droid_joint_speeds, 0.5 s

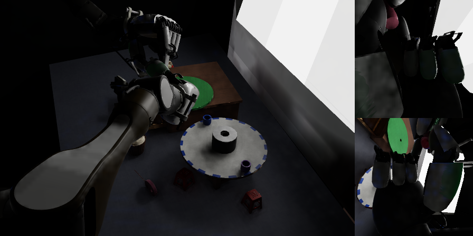R joints -10 -63 50 -19 -29 69, 394 52 243, 14 96 24, -55 -13 83, 19, tips 30 95 68, 32 50 73, 19 75 5, 35 73 -7, 50 72 -24. L joints 38 -51 60 15 -59 9, 397 61 244, -35 -94 -5, 81 -33 48, 19, tips 39 -99 65, 38 -54 68, 19 -76 8, 34 -74 -5, 46 -74 -24. Camera 222 -608 667, 25 73 -64, 95 -32 0

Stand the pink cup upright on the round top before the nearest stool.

[0.00, 0.00, 0.00, 0.00, 0.00, 0.00, 0.91, 0.000, 0.000, 0.000, 0.000, 0.000, 0.000, 0.000, 0.000, 0.000, 0.000, 0.000, 0.000, 0.000, 0.000, 0.000, 0.03, 0.02, 0.07, 0.03, -0.05, -0.08, 0.62, 0.000, -0.009, 0.002, 0.001, 0.006, 0.002, 0.000, 0.000, 0.000, 0.000, 0.000, 0.000, 0.000, 0.000, 0.000]
